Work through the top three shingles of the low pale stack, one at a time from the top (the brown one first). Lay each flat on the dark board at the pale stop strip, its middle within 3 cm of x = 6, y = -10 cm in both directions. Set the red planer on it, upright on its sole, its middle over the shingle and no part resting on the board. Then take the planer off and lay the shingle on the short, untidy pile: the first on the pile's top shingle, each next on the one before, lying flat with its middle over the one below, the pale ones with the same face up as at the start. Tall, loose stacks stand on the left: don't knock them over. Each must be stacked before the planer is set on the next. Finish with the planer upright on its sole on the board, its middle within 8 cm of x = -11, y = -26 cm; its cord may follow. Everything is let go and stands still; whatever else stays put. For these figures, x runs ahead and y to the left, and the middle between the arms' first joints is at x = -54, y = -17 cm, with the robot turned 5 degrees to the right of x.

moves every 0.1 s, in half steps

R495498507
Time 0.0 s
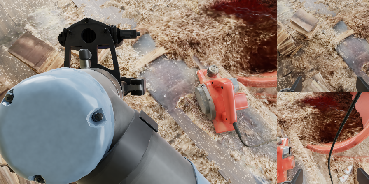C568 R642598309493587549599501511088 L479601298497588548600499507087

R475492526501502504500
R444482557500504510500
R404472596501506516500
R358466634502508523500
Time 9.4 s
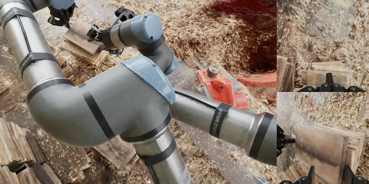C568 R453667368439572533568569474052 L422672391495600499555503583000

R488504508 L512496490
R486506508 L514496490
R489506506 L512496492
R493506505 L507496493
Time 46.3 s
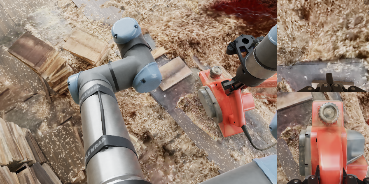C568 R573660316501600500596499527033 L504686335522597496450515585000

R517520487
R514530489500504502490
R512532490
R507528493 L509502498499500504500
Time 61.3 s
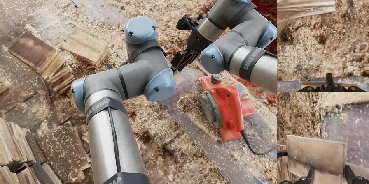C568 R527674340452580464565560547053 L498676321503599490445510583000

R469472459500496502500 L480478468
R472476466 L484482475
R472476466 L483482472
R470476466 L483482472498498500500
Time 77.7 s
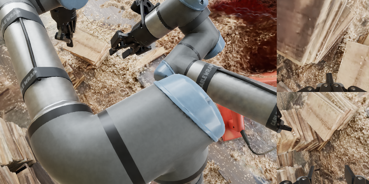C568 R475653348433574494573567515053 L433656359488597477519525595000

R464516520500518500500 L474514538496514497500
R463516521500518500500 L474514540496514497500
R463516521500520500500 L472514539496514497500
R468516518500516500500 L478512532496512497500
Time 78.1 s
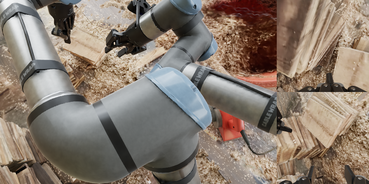C568 R471655350433574499573567509053 L430658363488596477524526594000

R466516516500518500500 L476514532496510497500
R464518516500518502500 L474514530496510497500
R462518515500518502500 L472516531496510497500
R461518515500518502500 L470516531496512497500
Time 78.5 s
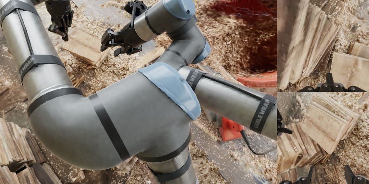C568 R467656352432573504573568504053 L427659367488596476529527592000

R462518515500518500500 L472516531496512497500
R465518514500516500500 L472516529496510497500
R467518514500516500500 L475514526498510498500
R476514510500512500500 L482512519498506498500
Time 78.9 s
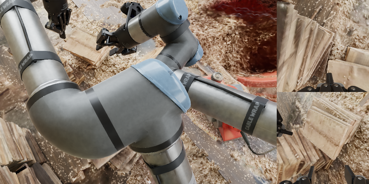C568 R463657354432573508573568500053 L424661370488596475533528590000

R478514508500510500500 L484510517498506500500
R478514508500510500500 L485510515498506500500
R478514508500510500500 L485512515498506500500
R478514508500510500500 L485512515498506500500
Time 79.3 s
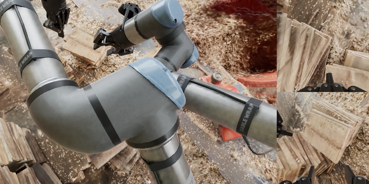C568 R460659355433573512573568496053 L421662373487596475535528589000

R480514506500508500500 L487512514498506498500
R482514507500508500500 L487510514
R485514505500508500500 L490510512
R485514505500506500500 L490510510498504500500
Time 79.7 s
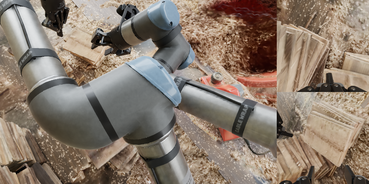C568 R458660356433573514573568494053 L420663374487596475537528588000

R487512506500506500500 L492508511
R487512504 L492508509
R487512504500506500500 L492508509498504500500
R489510502 L495506507
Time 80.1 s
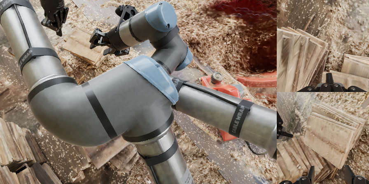C568 R457660357433573516573568492053 L419664375487596474538529588000

R489510502 L495506507
R491510502 L497506506
R491510502500504500500 L497506506
R491510502 L495506505500502498500
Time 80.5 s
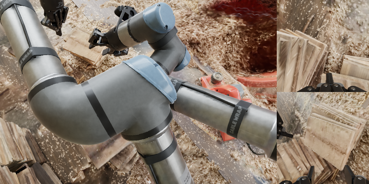C568 R456661357433573517572568491053 L418664376487596474539529587000

R491510502 L495506505
R491508502500504500500 L495506505498504498500
R491508502 L497506506
R491508502 L497506506
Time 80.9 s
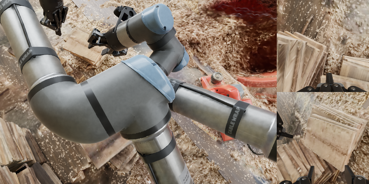C568 R455661357433572518572569490053 L417665377487596474540529587000

R491510502500504500500 L497506506
R492510500 L495506505
R494508501 L497504504
R496508499 L497504504
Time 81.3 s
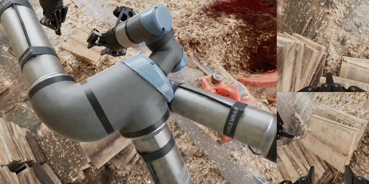C568 R454662358434572519572569490053 L417665377487596474541529586000

R496506499
R498506500
R498504500
hold
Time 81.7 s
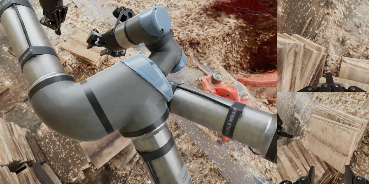C568 R454662358434572519572569489053 L417665378487596474541529586000

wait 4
R501508506500504500500 L505508505500502500500
R502516511 L510516512
R502516513500506500500 L510516512
R501524515500506502500 L513524517500502502500
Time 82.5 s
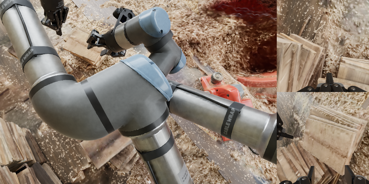C568 R454664359434572520572569488053 L417667378487596474542529586000

R501528516498508502500 L515530519
R501524515498506502500 L513526517
R500532512 L512530512500502500500
R498536510 L511536508
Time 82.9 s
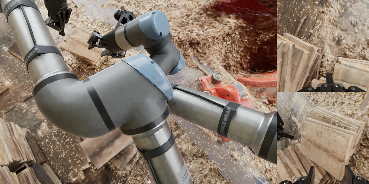C568 R454667360434572521571569486053 L419670380487596474542530586000

R498530508 L507530503
R499528506 L506530501
R501526504 L506528501
R502518502 L504520501
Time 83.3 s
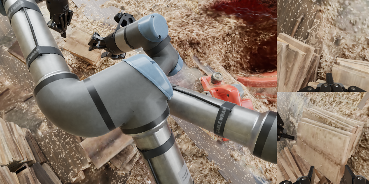C568 R453670360434572521571569486053 L419673380487596474542530586000

R502514502 L504516501
R502508502 L506508501
R500504502 L506504499
R499502504 L508502500
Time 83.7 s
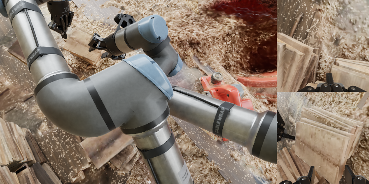C568 R453671361434572521571569486053 L419675380487596474542530586000

R497502506 L509500498
R493500505 L511498496
R493502507 L513496496
R490502508 L515494495
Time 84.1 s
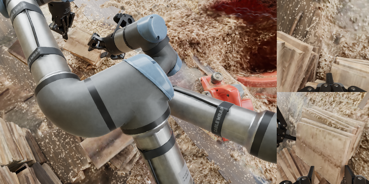C568 R453671361434572521571569486053 L420675380487595473542530585000

R486502508 L517496495
R491502506 L515496497
R493502505 L511496498
R495500503 L511496498
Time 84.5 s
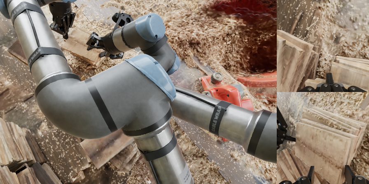C568 R452671362434572521571569485053 L420675380486596474542529586000

R497500504 L511498498
R498494502 L513494496
R498490502 L513490496
R498478502 L513478496
R498466502 L513468498
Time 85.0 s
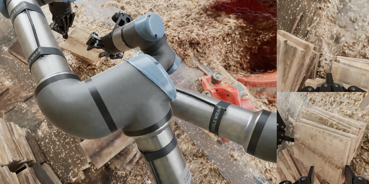C568 R452672362435573520571568485053 L421674379486596474542529586000

R498464502 L513468498
R498452502 L513462498
R498446502 L513458498
R498444502 L511456498
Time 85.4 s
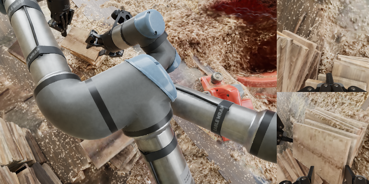C568 R452668362435573520572568485053 L421670379486596474542530586000

R498452502 L511464498
R498462502 L510474500
R498472502 L510484500
R498480502 L510490500
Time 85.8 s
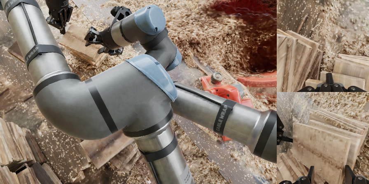C568 R452665362435573520572568485053 L421666379486596474542530586000

R498484502 L513496498
R498486502 L513498498
R498486502 L513500498
R498486502 L513500498
R498486502 L511500498
R498486502 L510498500
R498486502 L510498500
R498486502 L510498500
R498486502 L510498500
R498486502 L512500500
R498486502 L511500498
R498486502 L510500500
R508488500 L522502494498498500500
R521488498502500500500 L532504490
R531490496 L543504486498496500500
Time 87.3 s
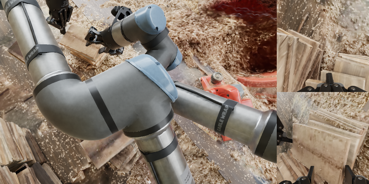C568 R452665362435573520572568485053 L421666379486595474541530586000

R540492493500500498500 L552504483498494500500
R536492495 L550502483498494500500
R538492493 L552504482500494498500
R540492493500500498500 L554504482500494498500
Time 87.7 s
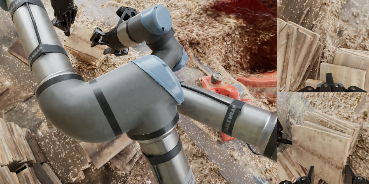C568 R457665361436574520573567484053 L426667377486595473539530587000

R542494492 L557504480500494498500
R544494492500500498500 L559504481500492498500
R540492493 L554504482498494498500
R540492493500500498500 L554504482498492498500
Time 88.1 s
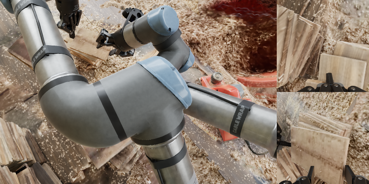C568 R462666360437575520574566484053 L430667375487595473536530588000

R540492491500500498500 L556504482498494498500
R542494492498500498500 L557504480498492498500
R545494490 L559504481500492500500
R538494493500500498500 L554504484500494500500
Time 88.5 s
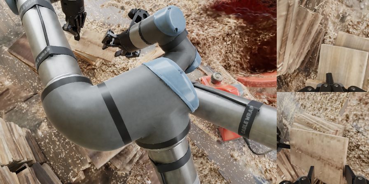C568 R468666359439577520575564483053 L436668373488595472533531589000

R538494491 L554504482500494500500
R538494491500500498500 L554504482500494498500
R542494492 L557504480500492498500
R544494492498500498500 L559504481498492498500
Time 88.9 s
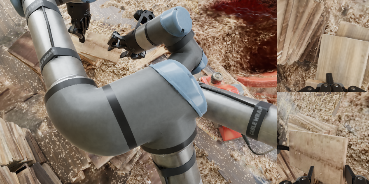C568 R472667358440577519576563483053 L440668371488595471531531590000

R538494493 L554504484498494498500
R538494493500498498500 L554504484498494498500
R538494491 L554506482498492498500
R540496491500496498500 L557506480500492498500
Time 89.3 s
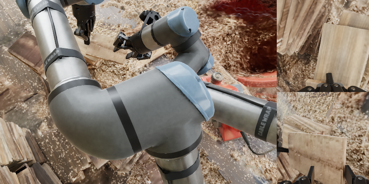C568 R477667358441579519577562482053 L444669369489595471528531591000

R542496492 L559506481500490498500
R538496493500496498500 L554504482500492498500
R538496493 L554506482500492498500
R538496493498494498500 L554506482498490498500
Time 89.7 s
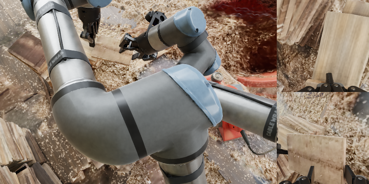C568 R483668357442580518578560483053 L450670367490595470524531592000

R540498493498494500500 L557508480498490498500
R542498492498492500500 L559508481498488498500
R538498493500494500500 L554506482498490498500
R540498495500492500500 L554508482498490498500
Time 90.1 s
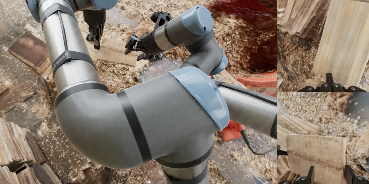C568 R488669356443580516579559485053 L455671364491595469519532593000

R540498495500490500500 L554508482498488498500
R542498496500488500500 L557508480500488498500
R544500496500488500500 L559510479501486496500
R538500495500490500500 L554508482501488496500
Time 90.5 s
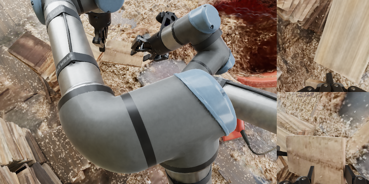C568 R493670356443581513580559487053 L459671363493595469515532593000

R537500497500486502500 L554510482499486496500
R537502497500484502500 L554510482499486496500
R539502497499482504500 L555512480499484496500
R541504498499480504500 L557512478499482496500
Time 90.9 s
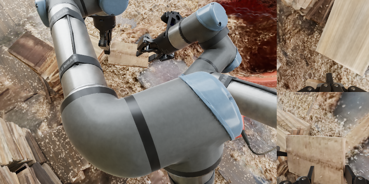C568 R499671356442581509581559492053 L464673360496595468509532594000

R535502499499482504500 L552510482499484496500
R535502499499480504500 L552512482499484496500
R535504500499478504500 L552512482499482496500
R536504501499474504500 L554514482499480496500
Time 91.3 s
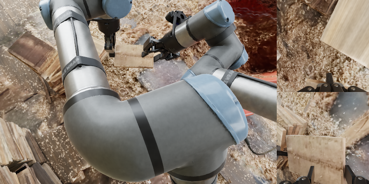C568 R503672356441581505581559497053 L469674358498595467503533594000

R538506501499472504500 L557516480499480496500
R533508500499476504500 L550514483499482496500
R532508502499476504500 L550512483501482496500
R533508500499478504500 L550512483500482498500
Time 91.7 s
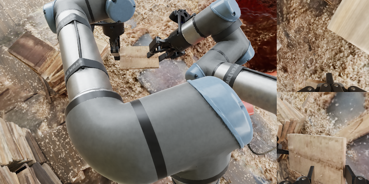C568 R509674356440580498580560506053 L474676356502594467495533594000

R535508500499478504500 L552512482500480498500
R536508501499476504500 L554512482500480498500
R531506500500480502500 L550510483500482498500
R531506500500480502500 L550510483500484498500
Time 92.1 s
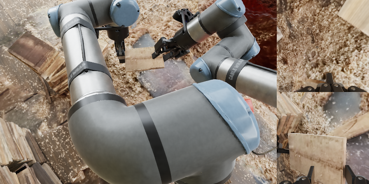C568 R513675357440580492579561513053 L479678354505594467488534593000

R531506500500480502500 L550510483500484498500
R531508498500480502500 L552510482500482498500
R533508498500480502500 L554512482501482496500
R529506497500482502500 L550510483501484496500
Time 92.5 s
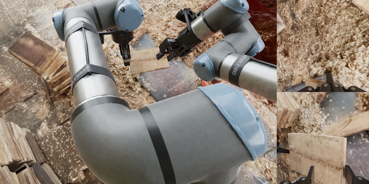C568 R518677357441580488577561519053 L483679351508594467481534592000

R529506497500482502500 L550510483500484498500
R529506497500482500500 L550508483500484498500
R531506498500482500500 L552508483500484498500
R531508496498482500500 L554508482500482498500
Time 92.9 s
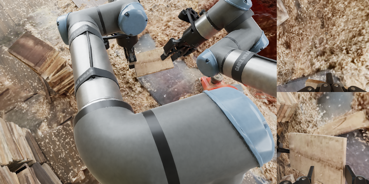C568 R522678357442580483576560524053 L488681349510594467475534591000

R527506497498484500500 L550508485500484498500
R527506495498484500500 L550508485500484498500
R527506495500484500500 L550508483500484498500
R529508495500484500500 L552508483500484498500
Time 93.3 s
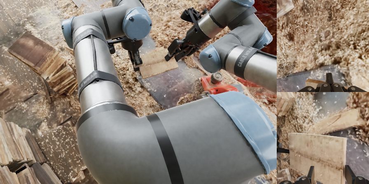C568 R526679357444580479575560529053 L493682347512594468469535588000

R529508495500484500500 L554508482500484500500
R525506495500486500500 L550506485500486500500
R525506495500486500500 L550506485500486500500
R525508495500486500500 L550508485500486498500
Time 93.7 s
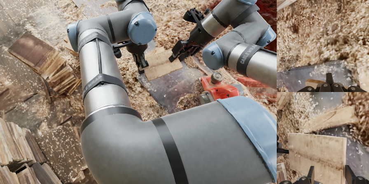C568 R530680357446581476574559533053 L498683345514594468463535586000

R527508495500486498500 L552508483500484498500
R530510493500484498500 L554510484500484498500
R525508495500486498500 L550508485500486498500
R525510495500486498500 L549510487500486498500
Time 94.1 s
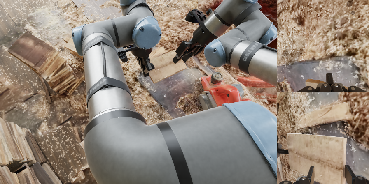C568 R534682357448581474572558538053 L503685343516594468458535583000

R523512494500486500500 L549512487500486498500
R525514495498486500500 L549514487502486498500
R525516495498486500500 L552516485502484498500
R522514494498488500500 L547514489502486498500
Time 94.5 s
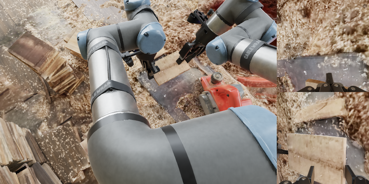C568 R538684357450582471571558541053 L507687341518593469453535581000

R517522495500490500500 L538520491502490498500
R511528496500492500500 L532528494500492498500
R507536495500494500500 L527534495500494498500
R505542495 L525540497
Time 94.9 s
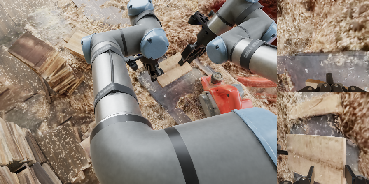C568 R540687357452582469569557544053 L510690340519594470449535579000

R503536494 L523536498
R501532494 L518532499
R499526496 L516528501
R497522495 L514524501
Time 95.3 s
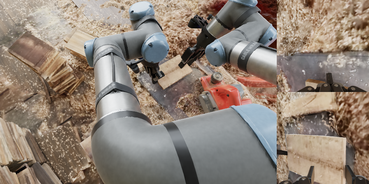C568 R541691356452582469569557544053 L511694339519593470449536578000

R495520495 L512522502
R495514495 L512516502
R495508495 L512510502
R498508498 L506506499
